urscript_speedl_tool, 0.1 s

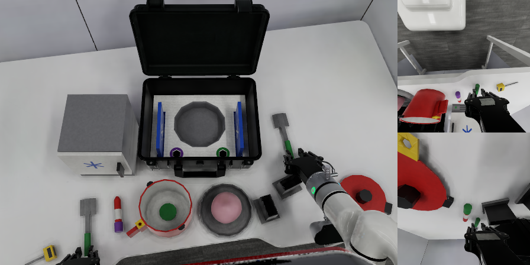R 236 795 307, -11 67 73, -99 1 -16, 27. L -247 795 79, -8 79 60, -99 0 -13, 23. Camera 827, 0 91 42, 100 0 0

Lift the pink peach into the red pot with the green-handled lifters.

speedl(in_tool([0.004, 0.006, 0.058, 0.00, 0.00, 0.00]), a=5) # right
rq_move(146) # right
speedl(in_tool([0.002, -0.006, 0.060, 0.00, 0.00, 0.00]), a=5) # left
rq_move(155) # left
